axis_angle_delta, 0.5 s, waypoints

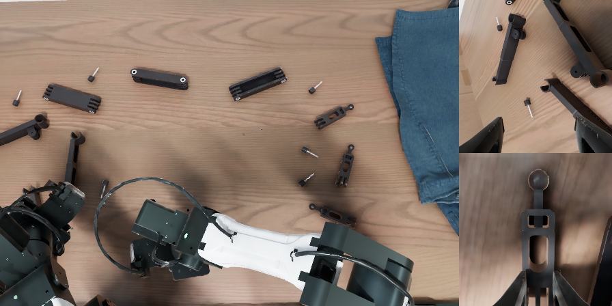R 134 132 30, -4 27 -96, 98 18 1, 18. L 211 380 141, 67 35 -65, -40 -57 -72, 52. Camera 30 19 907, 34 1 -94, -2 -100 -2

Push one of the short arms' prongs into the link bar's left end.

right position: 0.0 -0.9 -0.8; rotation: -0.97 0.00 -0.25 2.3; gripper: 0.0
left position: 0.0 0.0 0.0; rotation: -0.69 -0.06 0.72 0.1; gripper: 5.2
